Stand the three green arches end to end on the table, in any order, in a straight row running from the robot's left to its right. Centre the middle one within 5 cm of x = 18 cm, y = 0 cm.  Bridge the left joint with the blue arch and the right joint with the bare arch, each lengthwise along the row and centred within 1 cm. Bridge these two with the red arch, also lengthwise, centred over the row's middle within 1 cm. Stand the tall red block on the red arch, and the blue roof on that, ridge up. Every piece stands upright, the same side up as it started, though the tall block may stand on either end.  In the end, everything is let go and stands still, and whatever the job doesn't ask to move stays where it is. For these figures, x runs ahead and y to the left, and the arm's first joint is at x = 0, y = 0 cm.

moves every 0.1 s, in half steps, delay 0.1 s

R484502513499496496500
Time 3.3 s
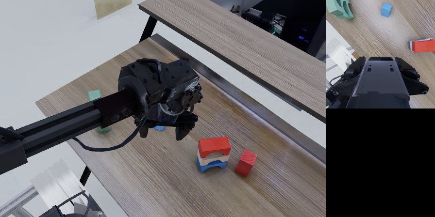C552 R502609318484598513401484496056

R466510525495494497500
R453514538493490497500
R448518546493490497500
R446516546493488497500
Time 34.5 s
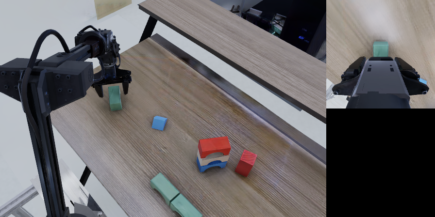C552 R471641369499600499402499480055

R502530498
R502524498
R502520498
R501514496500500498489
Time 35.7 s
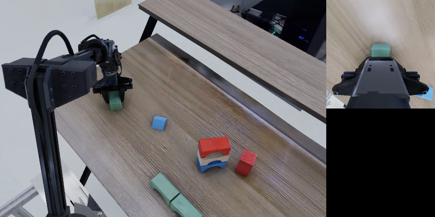C552 R471647369499600498402498481029

R500502500500500500473
R500502500500500500473
R502500500500500500473
R500478502502500500490
R499456506
R499446504
R501440504
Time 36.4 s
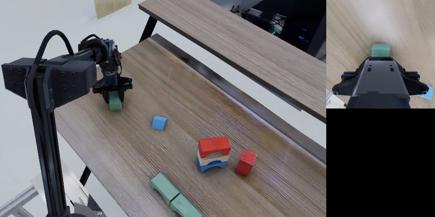C552 R471646369499600497402498481029

R499454506
R499474506
R501486504
R501486504
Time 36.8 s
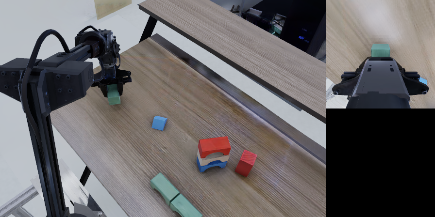C552 R471640369499600498402498481029

R501486504
R501486504
R501490504
R500494502
hold
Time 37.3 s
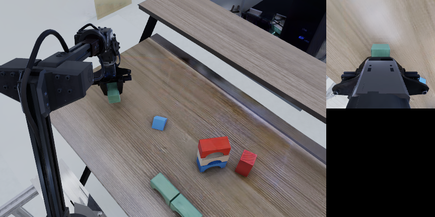C552 R471639369499600499402498481029

hold
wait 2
R508502480502492500490
R516504460502484500490
R523502444500482500490
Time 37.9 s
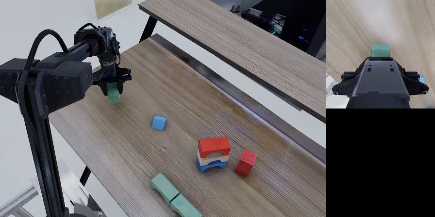C552 R471638367499600498403498478029

R526500439502482500490
R528498437502482500490
R528498437502484498490
R528498439502484498490
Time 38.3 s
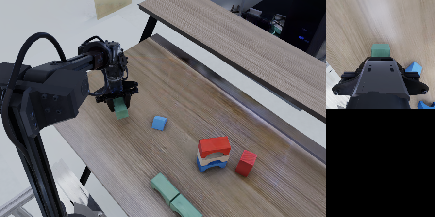C552 R477638355499600497407498464029

R526498439502482500490
R528500439502484500490
R528498437502484498490
R528500437502482498490
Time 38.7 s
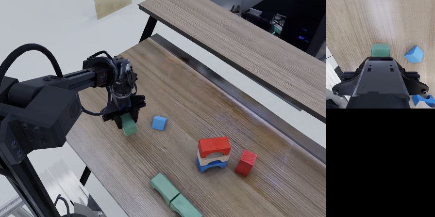C552 R482637342499600497412497452029

R528498437502482498490
R530500437500484498490
R530500437502482498490
R530504437502482498490
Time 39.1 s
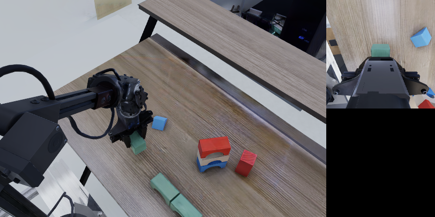C552 R487636330499600497420497440029

R527508441500486498490
R517508462500492498490
R510522480
R505534485498496500490
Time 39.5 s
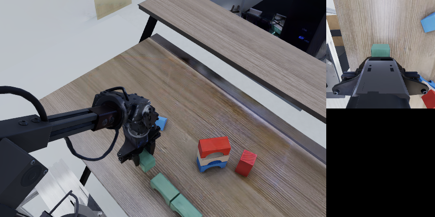C552 R492637321500600498425498433029

R502536481494496501490
R500524488
R498522492
R500526492
